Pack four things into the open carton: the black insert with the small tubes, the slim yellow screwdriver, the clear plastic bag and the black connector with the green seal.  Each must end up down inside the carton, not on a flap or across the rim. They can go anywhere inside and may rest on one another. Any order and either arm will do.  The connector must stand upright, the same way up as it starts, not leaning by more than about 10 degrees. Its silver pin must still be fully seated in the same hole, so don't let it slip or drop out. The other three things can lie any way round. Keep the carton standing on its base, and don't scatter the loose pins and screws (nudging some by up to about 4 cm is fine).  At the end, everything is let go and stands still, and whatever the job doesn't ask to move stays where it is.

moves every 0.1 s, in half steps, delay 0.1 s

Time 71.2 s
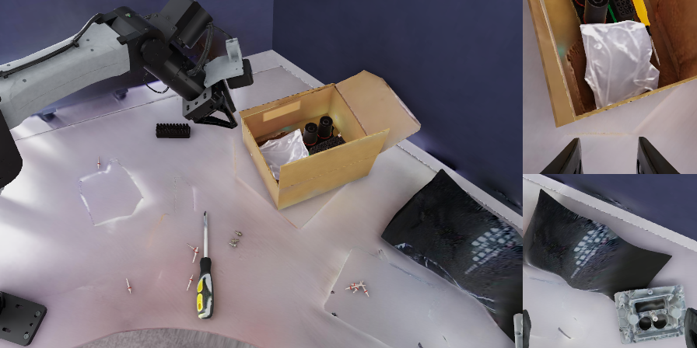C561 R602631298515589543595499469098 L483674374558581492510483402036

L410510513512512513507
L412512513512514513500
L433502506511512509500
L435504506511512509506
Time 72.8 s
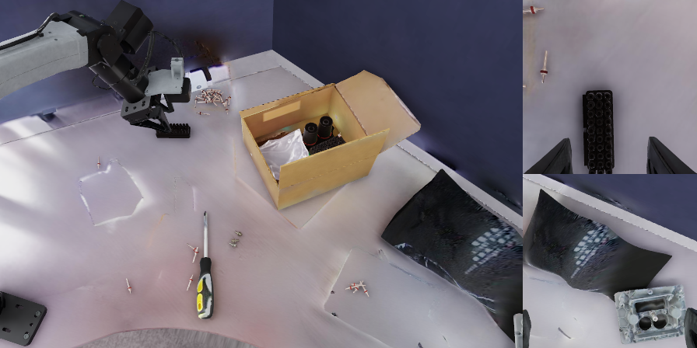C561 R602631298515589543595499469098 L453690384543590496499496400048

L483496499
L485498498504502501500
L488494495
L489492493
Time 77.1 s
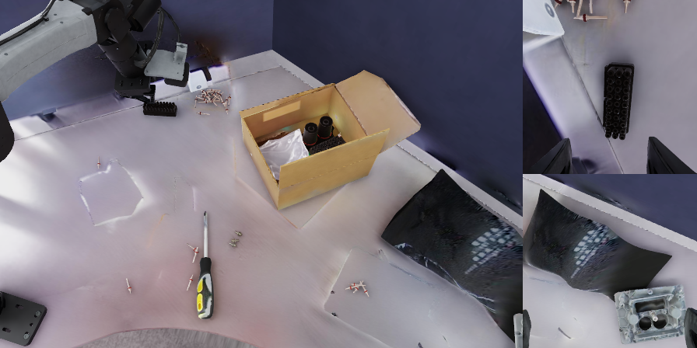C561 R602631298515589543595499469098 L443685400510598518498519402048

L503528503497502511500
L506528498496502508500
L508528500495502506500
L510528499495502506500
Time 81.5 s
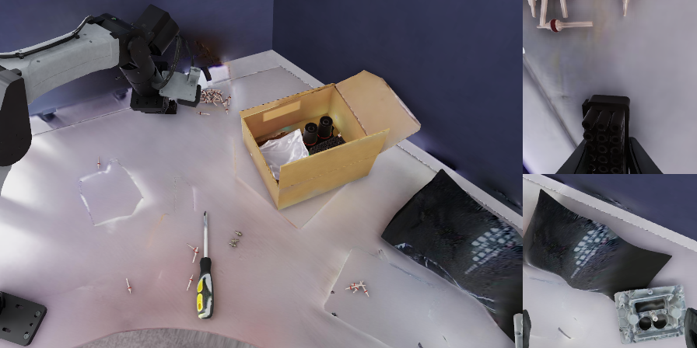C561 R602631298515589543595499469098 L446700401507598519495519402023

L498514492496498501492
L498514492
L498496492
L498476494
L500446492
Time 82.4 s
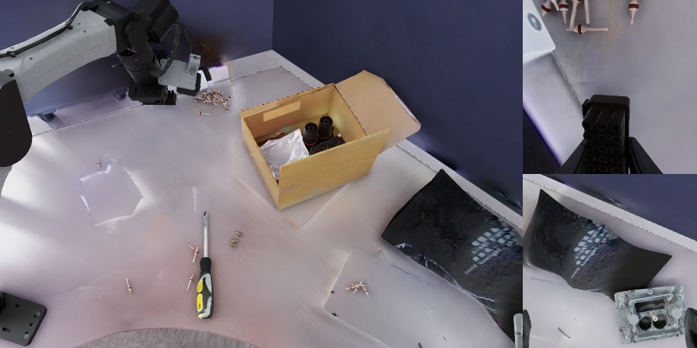C561 R602631298515589543595499469098 L449689401509598518499519402023

L576416441488482468490
L575420445489482466490
L578410453494480462490
L580400461500480458490
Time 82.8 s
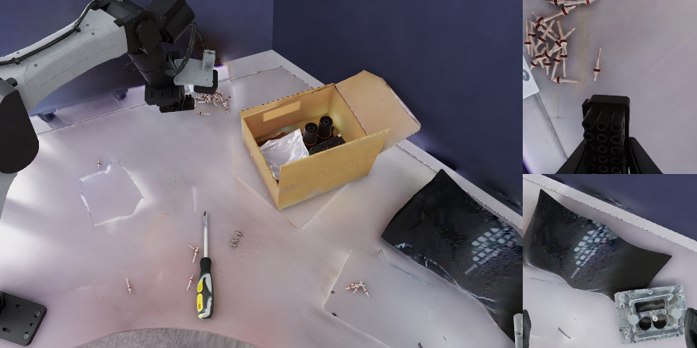C561 R602631298515589543595499469098 L460687391517598510509509401023

L581392464503480457490
L586396465507480454490
L587404463505480455490
L577416470506482458490
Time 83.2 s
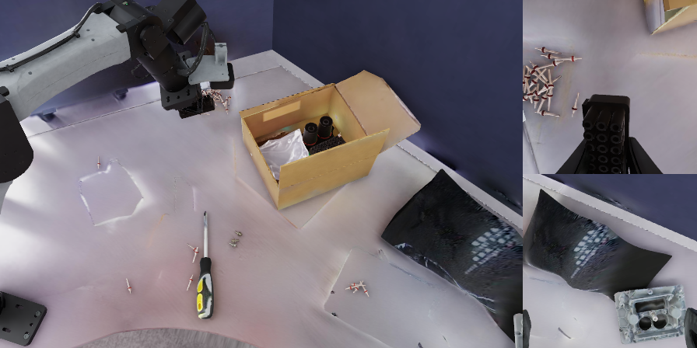C561 R602631298515589543595499469098 L471679385530595512519506402023

L582416473508482458490
L584414474509482455490
L576412481510484457490
L576408483512486457490
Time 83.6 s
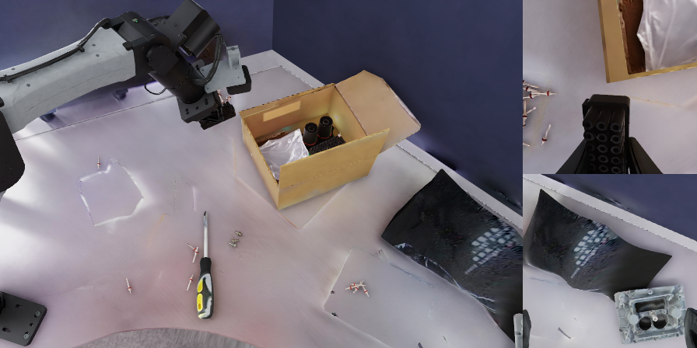C561 R602631298515589543595499469098 L482677378541590514528502404023

L569408487512488459490
L564412489513488460490
L556414491512490465490
L549414495513492467490
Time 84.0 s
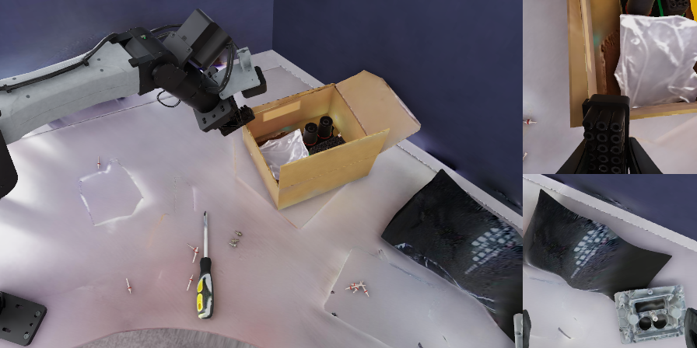C561 R602631298515589543595499469098 L490675374549585517534500406023

L542416500514494471490
L534418502515494472490
L530420503515494474490
L528420502516496476490
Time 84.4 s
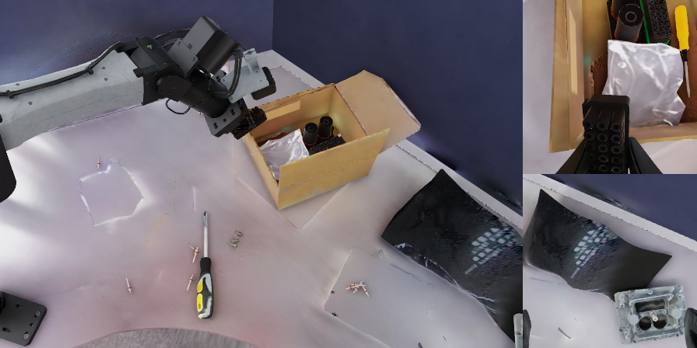C561 R602631298515589543595499469098 L494674372554582519536498407023

L526418502516496476490
L526418502516496476490
L521420506514496479490
L517422507515496481490
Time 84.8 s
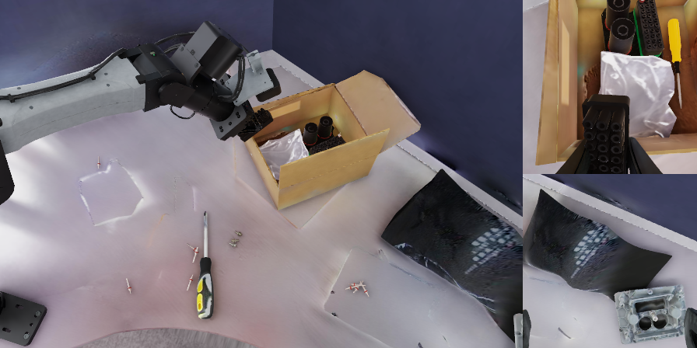C561 R602631298515589543595499469098 L497673371556580521538497407023

L512424511513498481490
L510426512514498483490
L507426510514500483490
L507426510514500483490
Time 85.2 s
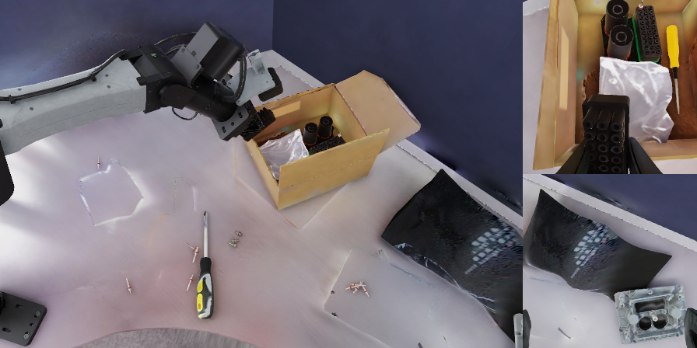C561 R602631298515589543595499469098 L498673371557579521539497408023

L507426510514500483490
L507426508514500485490
L507428508514500485490
L507428508514500485490
L507428508514500485490
L507428508514500485490
L507428508514500485490
L507434508512500486490
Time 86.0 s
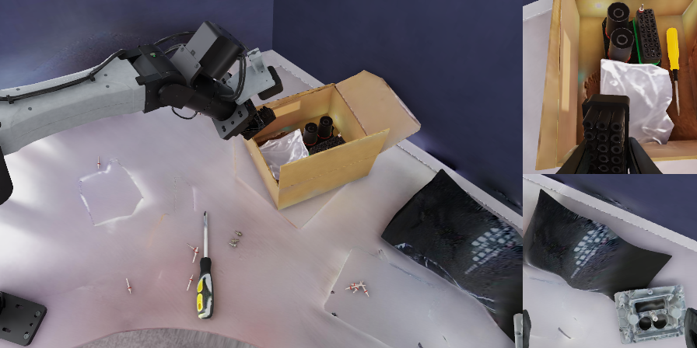C561 R602631298515589543595499469098 L498670372558578523539498408023

L506452506509500489490
L504480505505500494490
L503498503
L503504501
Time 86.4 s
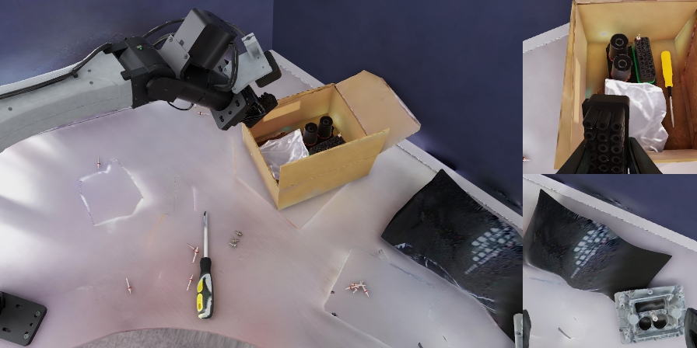C561 R602631298515589543595499469098 L499663372562574526539500408023

L503504501
L501504502
L503504501
L503504501
L503504501
L503504501
L503504501
L503504501
L522518495498500507490
L541532489495500512490
L558550484493500517490
L559580480488500523490
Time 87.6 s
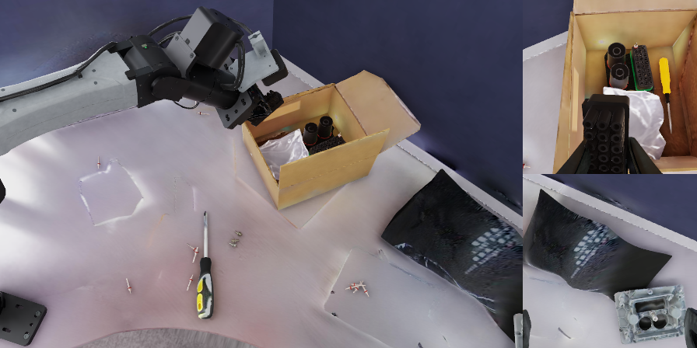C561 R602631298515589543595499469098 L505661371563573527538502407023

L544604480484498528490
L535610483484496528490
L527608485485494526490
L525606486489494524490
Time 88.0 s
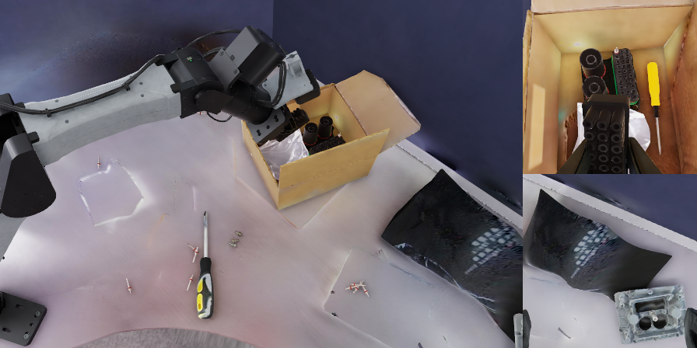C561 R602631298515589543595499469098 L514673368557579523537501407023

L519602488490494522490
L515600489489496520490
L504590492491496518490
L497578497493496513490
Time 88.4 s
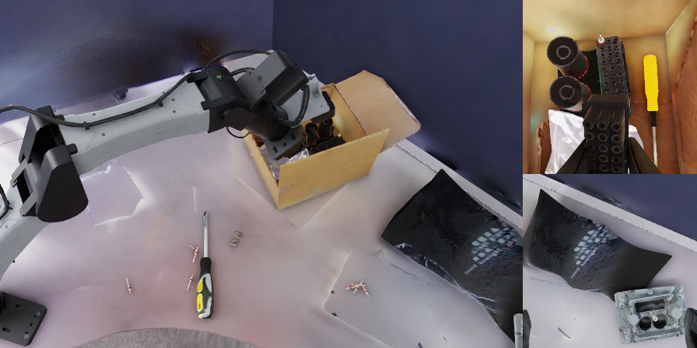C561 R602631298515589543595499469098 L518683366551583521537501407023

L494558500495496510490
L494548500494496508490
L494540500496498508517
L494540500496498508517
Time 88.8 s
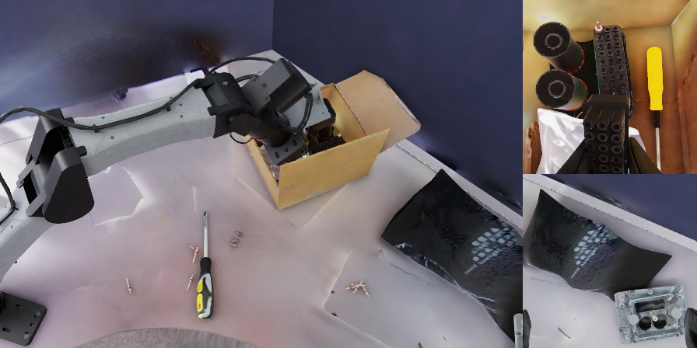C561 R602631298515589543595499469098 L518685366550584521538501408027

L494540500496498508512
L493542498494498508500
L493542498494498508500
L493542498494498508500
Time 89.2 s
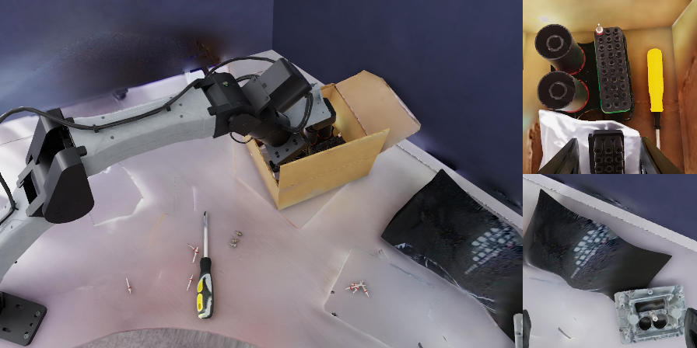C561 R602631298515589543595499469098 L518685366550584522538501408039

L493542498494498508500
L493542498494498508500
L493526498494498508500
L493508498496500508500
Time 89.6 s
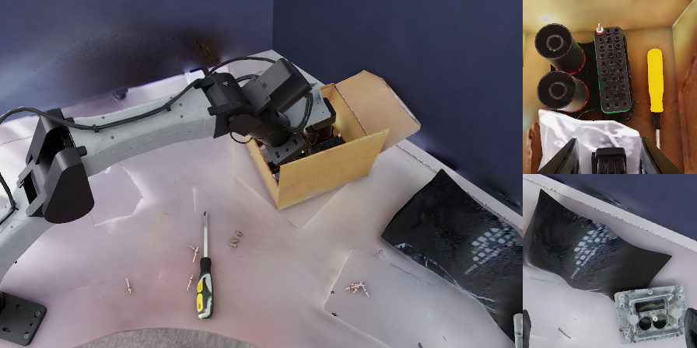C561 R602631298515589543595499469098 L518686366550584522539501408039

L492478500496500508500
L490448501
L471438509499502498500
L445452513499502496500
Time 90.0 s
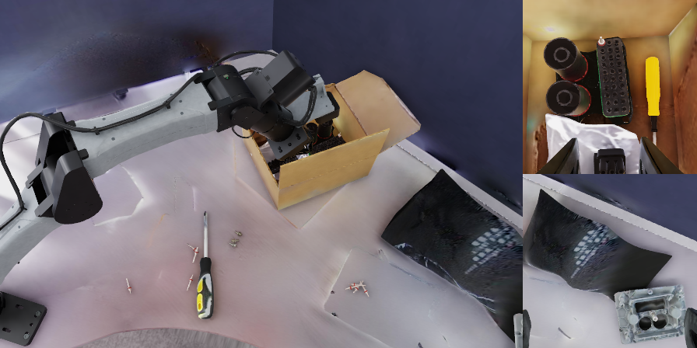C561 R602631298515589543595499469098 L520679367552583522539501408039

L430450511500502494530
L439400525510500478530
L462364539518502463540
L476356539522504456531
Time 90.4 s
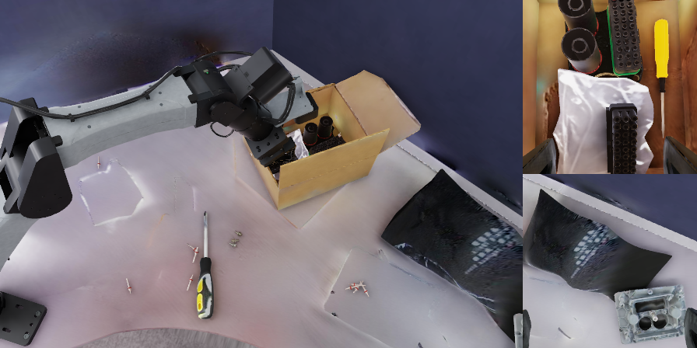C561 R602631298515589543595499469098 L507677367550584521540499408080

L494394529517506466519
L501436516510506478500
L507466508507506487500
L501480502502504493500
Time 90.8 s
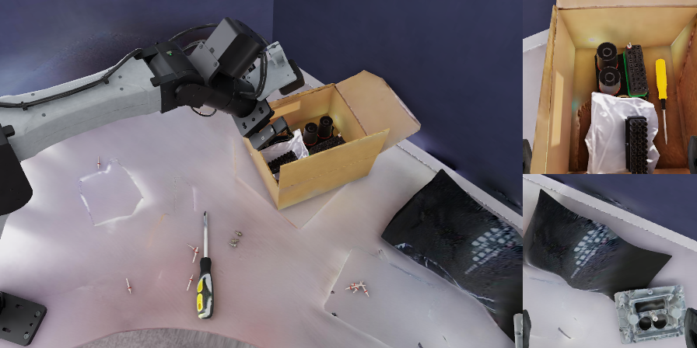C561 R602631298515589543595499469098 L507666371560576526539500408098

L498482501503504495500
L496482501
L496482501
L496482501
L496482501
L496482501
L496482501
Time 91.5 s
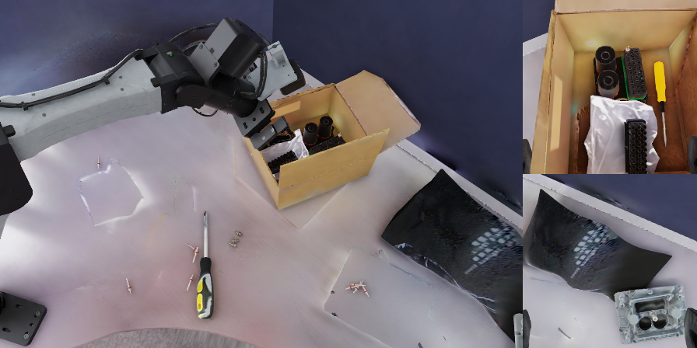C561 R602631298515589543595499469098 L508667371561575525538500408098

L495480504
L495480504
L497482503
L498488501
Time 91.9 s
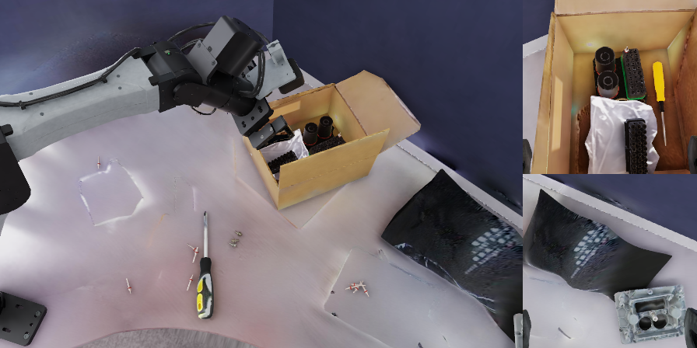C561 R602631298515589543595499469098 L507665371562574525537500407098

L500492500
L498492501
L498492501
L498492501
L498492501
L498492501
L498492501
L498494501
L498496501
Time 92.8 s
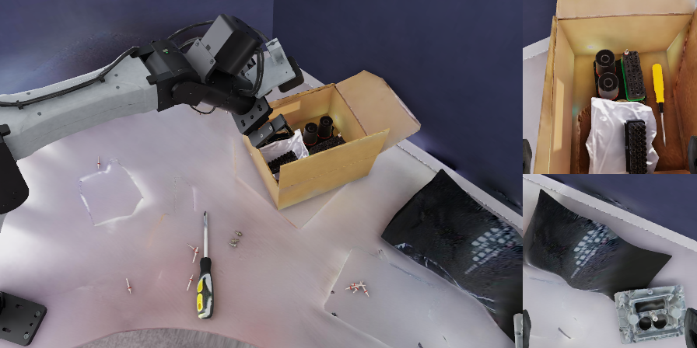C561 R602631298515589543595499469098 L507664371563574525537500407098

hold
hold
hold
hold
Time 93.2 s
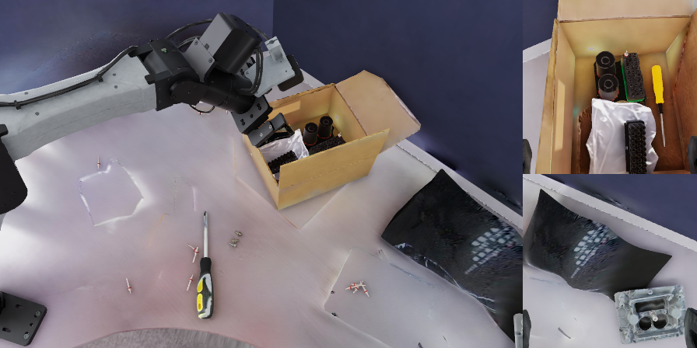C561 R602631298515589543595499469098 L507664371563574525537500407098

hold
hold
hold
hold
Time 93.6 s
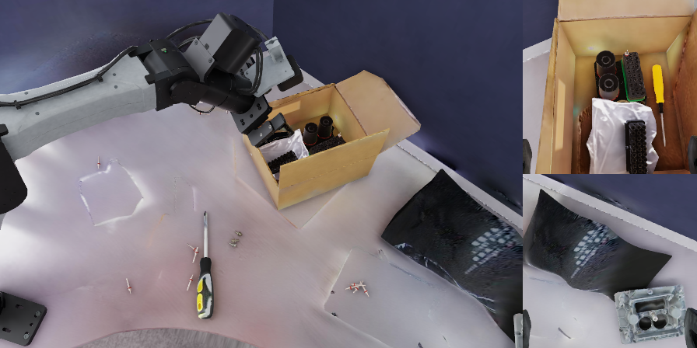C561 R602631298515589543595499469098 L507664371563574525537500407098

hold
hold
hold
hold
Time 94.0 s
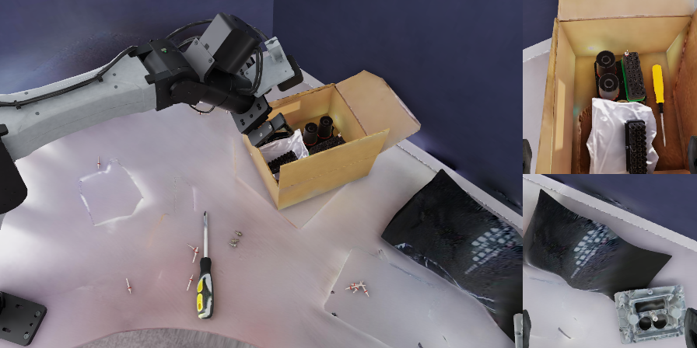C561 R602631298515589543595499469098 L507664371563574525537500407098

hold
hold
hold
hold
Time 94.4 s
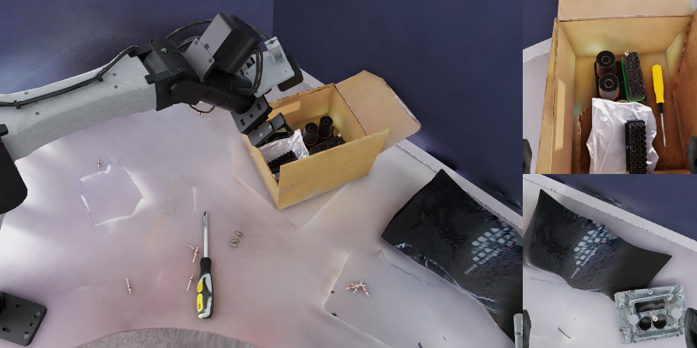C561 R602631298515589543595499469098 L507664371563574525537500407098

done
